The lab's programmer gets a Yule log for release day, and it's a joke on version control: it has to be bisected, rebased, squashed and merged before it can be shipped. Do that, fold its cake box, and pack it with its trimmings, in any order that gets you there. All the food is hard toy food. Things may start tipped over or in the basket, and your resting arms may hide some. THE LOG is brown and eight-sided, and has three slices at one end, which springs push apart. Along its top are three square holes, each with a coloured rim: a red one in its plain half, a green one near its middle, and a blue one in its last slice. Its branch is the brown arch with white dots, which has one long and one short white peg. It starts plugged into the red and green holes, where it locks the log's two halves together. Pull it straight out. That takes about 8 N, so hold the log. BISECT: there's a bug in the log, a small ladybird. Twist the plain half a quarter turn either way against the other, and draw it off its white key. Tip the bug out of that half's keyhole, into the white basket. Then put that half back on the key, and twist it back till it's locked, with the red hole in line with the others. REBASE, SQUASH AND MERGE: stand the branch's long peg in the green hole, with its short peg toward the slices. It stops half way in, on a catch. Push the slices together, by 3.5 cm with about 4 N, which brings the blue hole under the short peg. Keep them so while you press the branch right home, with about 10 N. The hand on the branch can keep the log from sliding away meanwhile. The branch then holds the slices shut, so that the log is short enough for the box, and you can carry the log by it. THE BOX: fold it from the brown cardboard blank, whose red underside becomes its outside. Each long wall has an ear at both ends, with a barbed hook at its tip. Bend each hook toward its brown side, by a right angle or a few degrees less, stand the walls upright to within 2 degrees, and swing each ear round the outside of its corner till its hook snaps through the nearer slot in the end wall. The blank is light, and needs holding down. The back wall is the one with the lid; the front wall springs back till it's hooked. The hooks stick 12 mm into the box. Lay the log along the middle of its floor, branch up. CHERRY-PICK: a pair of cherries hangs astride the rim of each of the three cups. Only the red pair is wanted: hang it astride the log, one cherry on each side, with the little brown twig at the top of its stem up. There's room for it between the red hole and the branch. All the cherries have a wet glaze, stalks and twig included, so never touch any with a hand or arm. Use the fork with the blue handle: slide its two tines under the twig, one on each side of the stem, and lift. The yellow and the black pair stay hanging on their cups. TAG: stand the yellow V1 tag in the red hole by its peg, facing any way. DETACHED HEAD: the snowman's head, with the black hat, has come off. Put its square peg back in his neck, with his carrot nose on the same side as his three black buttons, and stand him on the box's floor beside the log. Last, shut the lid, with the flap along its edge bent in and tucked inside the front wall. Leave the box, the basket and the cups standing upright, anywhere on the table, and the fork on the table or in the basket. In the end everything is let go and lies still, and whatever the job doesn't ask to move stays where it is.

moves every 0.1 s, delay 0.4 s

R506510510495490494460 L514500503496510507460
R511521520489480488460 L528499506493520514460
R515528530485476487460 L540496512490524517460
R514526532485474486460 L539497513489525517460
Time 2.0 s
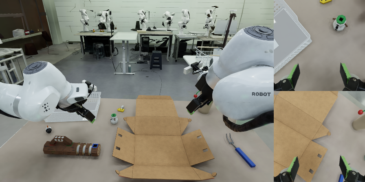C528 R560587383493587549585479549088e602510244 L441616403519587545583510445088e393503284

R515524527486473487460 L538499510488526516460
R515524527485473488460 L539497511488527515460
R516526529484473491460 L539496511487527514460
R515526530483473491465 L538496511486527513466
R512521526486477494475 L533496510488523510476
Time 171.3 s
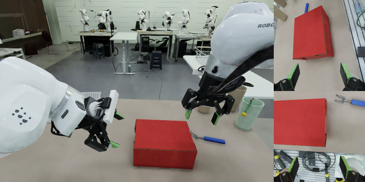C528 R553585358485599500599515495088e603509246 L488589350564571527491543410088e373514250

done
